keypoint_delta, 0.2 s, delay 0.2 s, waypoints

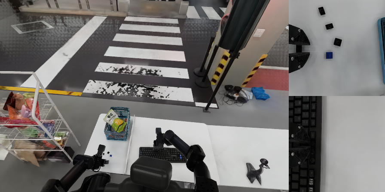R 133 1293 554, -4 100 5, 100 4 1, 7. L -317 1310 454, 13 93 34, 97 -6 -22, 15. Camera 1332, 1 72 69, 100 -2 0

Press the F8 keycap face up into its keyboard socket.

R508480484437482510458499517 L507471506515490509545493504
